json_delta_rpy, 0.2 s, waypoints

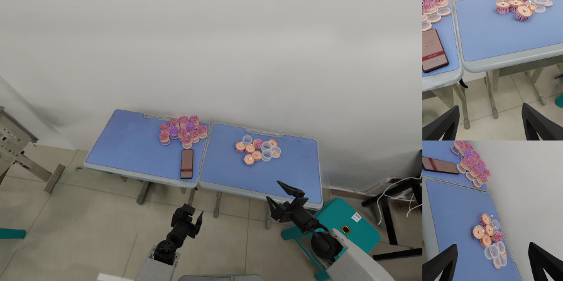R 416 -165 272, 83 47 -30, 52 -45 73, 70. L 393 123 117, 78 -39 -49, -45 -89 -1, 61. Base. Camera 161 61 972, 56 -1 -83, -1 -100 0

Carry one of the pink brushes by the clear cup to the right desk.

{"right": {"rotation": {"roll": 0.0, "pitch": -0.1, "yaw": -0.1}, "grip": 0.79}, "left": {"position": {"x": 0.0, "y": 0.3, "z": -0.1}, "grip": 0.70}, "base": {"forward": 9.8, "left": -2.6, "turn_left": 0.5}}
